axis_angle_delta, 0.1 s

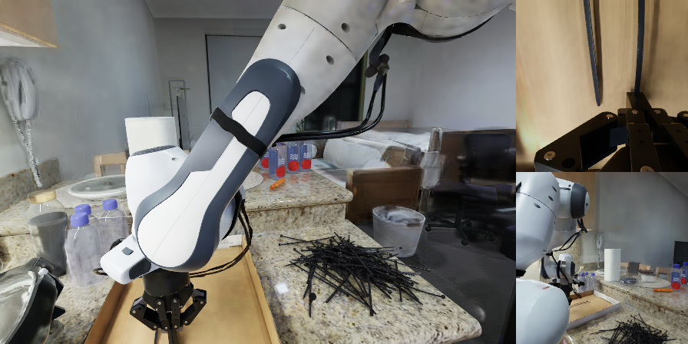R 427 382 21, -1 0 -100, -29 -96 0, 4. Camera 21 402 426, 87 -43 -25, -44 -90 -2

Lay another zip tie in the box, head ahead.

position: 0.0 -0.1 0.0; rotation: -0.75 0.66 -0.02 0.4; gripper: 1.9
